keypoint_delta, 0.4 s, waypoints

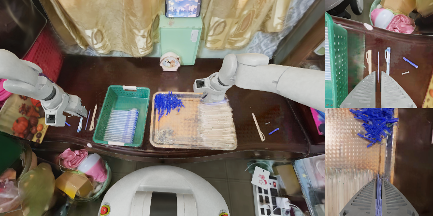R 197 691 407, -7 97 23, -2 -23 97, 14. L -391 675 317, 0 99 14, -100 0 0, 12. Camera 722, -2 89 46, 100 2 0

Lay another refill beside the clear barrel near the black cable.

R477491509515501477515505487 L500500500496500500505500500
